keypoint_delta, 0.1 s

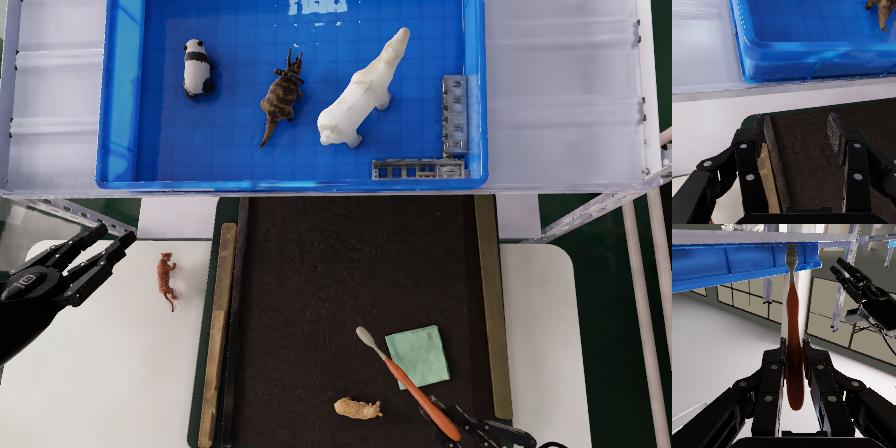R 60 540 -96, -72 -7 69, -70 7 -72, 13. L -362 535 123, 36 57 74, 93 -25 -26, 51. Camera 895, -10 97 24, 99 10 0

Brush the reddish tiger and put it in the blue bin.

R500500500491501491509499509 L491530486489500507496497501
